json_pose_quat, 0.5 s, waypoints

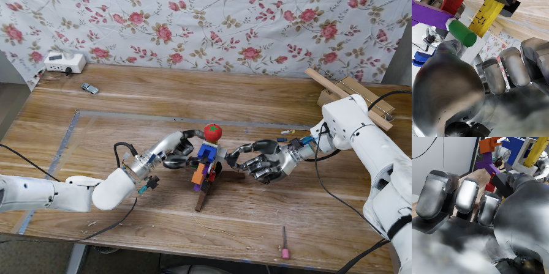R 511 -74 169, 9 99 11, 41 -14 90, 11, tips 34 -148 240, 32 -169 241, 29 -143 144, 51 -138 138, 63 -148 117. L 526 -13 169, -5 -96 -26, 100 -6 2, 26, tips -42 152 229, -42 189 229, -14 157 133, 6 159 130, 23 168 117. Camera 36 -36 891, 60 4 -80, 6 -100 0
{"right": {"position": [0.511, -0.074, 0.169], "rotation": [0.125, -0.173, -0.643, -0.736], "gripper": 0.011, "thumb": [0.034, -0.148, 0.240], "index": [0.032, -0.169, 0.241], "middle": [0.029, -0.143, 0.144], "ring": [0.051, -0.138, 0.138], "little": [0.063, -0.148, 0.117]}, "left": {"position": [0.526, -0.013, 0.169], "rotation": [0.422, 0.583, 0.540, -0.436], "gripper": 0.026, "thumb": [-0.042, 0.152, 0.229], "index": [-0.042, 0.189, 0.229], "middle": [-0.014, 0.157, 0.133], "ring": [0.006, 0.159, 0.130], "little": [0.023, 0.168, 0.117]}}

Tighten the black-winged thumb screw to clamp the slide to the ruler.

{"right": {"position": [0.504, -0.088, 0.171], "rotation": [0.125, -0.172, -0.643, -0.736], "gripper": 0.036, "thumb": [0.030, -0.137, 0.246], "index": [0.030, -0.179, 0.245]}, "left": {"position": [0.528, -0.013, 0.169], "rotation": [0.424, 0.582, 0.541, -0.434], "gripper": 0.000, "thumb": [-0.043, 0.151, 0.229]}}
